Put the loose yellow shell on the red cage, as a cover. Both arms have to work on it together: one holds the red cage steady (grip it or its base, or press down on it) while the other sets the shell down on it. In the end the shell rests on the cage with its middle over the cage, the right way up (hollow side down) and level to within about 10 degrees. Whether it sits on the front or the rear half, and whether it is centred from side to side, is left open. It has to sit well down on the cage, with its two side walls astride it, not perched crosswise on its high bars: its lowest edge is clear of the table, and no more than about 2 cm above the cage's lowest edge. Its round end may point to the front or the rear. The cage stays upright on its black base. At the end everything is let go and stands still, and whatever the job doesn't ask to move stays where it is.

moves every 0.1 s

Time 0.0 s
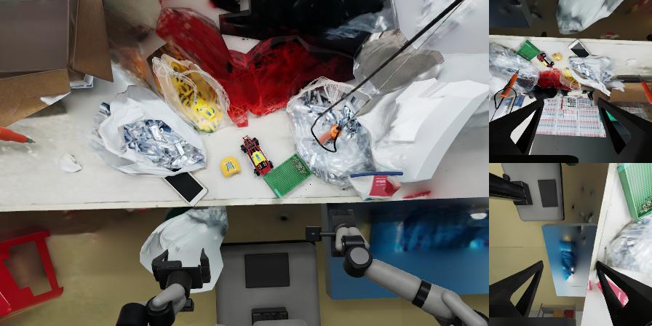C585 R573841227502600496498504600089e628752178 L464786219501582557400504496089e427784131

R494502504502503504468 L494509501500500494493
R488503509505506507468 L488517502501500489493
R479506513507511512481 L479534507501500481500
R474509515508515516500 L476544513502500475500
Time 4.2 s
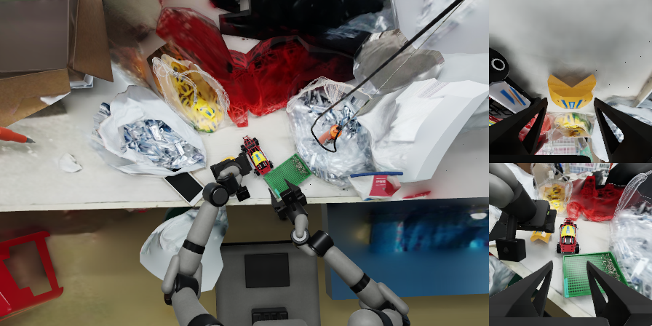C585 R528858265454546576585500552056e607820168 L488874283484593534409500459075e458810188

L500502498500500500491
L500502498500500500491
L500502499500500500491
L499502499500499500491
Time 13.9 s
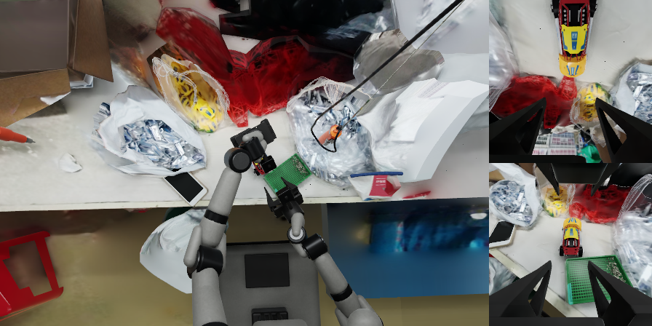C585 R525859266453545576585500553061e591832156 L505848303485595527412500452082e476789210

L498503498
L497502499
L497502499
L498501499
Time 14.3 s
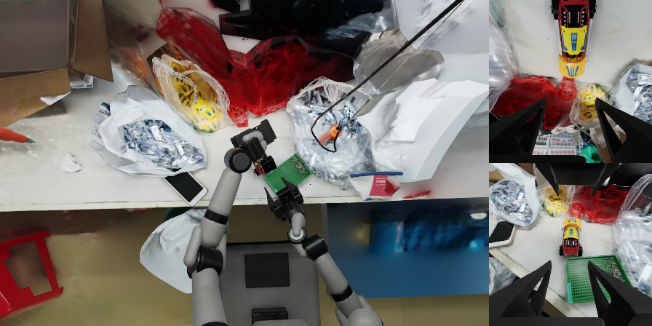C585 R525858266453545576585501553061e591832156 L505848303485595526412500452082e476789210

L498501499
L498501499
hold
hold
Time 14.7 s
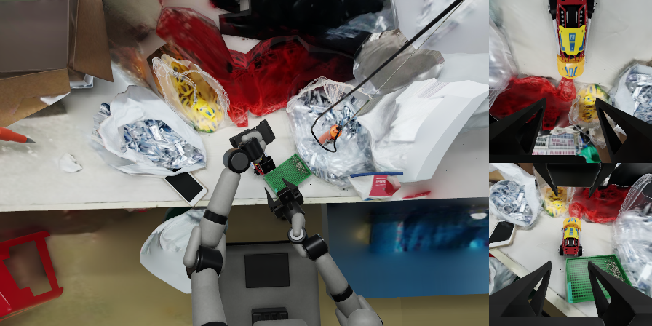C585 R525858266453545576585501553061e591832156 L504849302485595526413500452082e475790210

hold
hold
hold
hold
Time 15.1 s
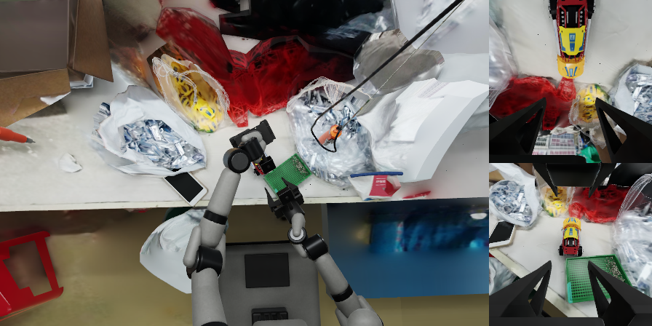C585 R525858266453545576585501553061e591832156 L504849302485595526412500452082e475790210

hold
hold
hold
hold
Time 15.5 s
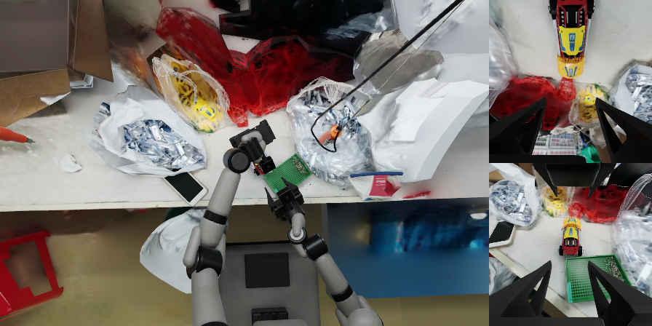C585 R525858266453545576585501553061e591832156 L504849302485595526413500452082e475790210

hold
hold
hold
hold
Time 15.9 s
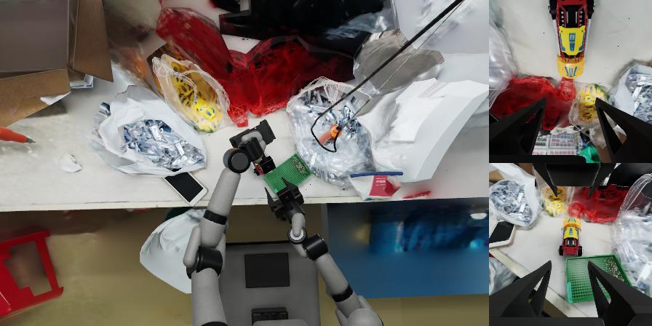C585 R525858266453545576585501553061e591832156 L504849302485595526413500452082e475790210

done
